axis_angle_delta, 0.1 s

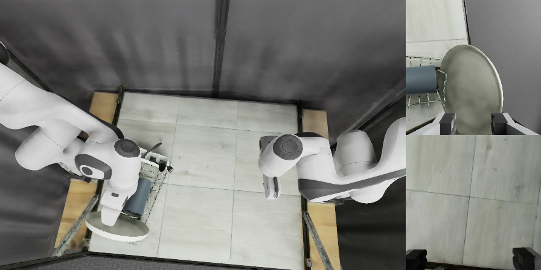R -48 -219 323, 0 -3 -100, 99 13 -1, 78. L -209 268 300, -50 20 -84, -84 12 53, 33. Camera -266 -5 1234, 34 2 -94, 9 -100 2

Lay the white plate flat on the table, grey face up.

left position: -2.7 1.0 -1.4; rotation: 0.36 0.91 0.21 9.8; gripper: 3.6
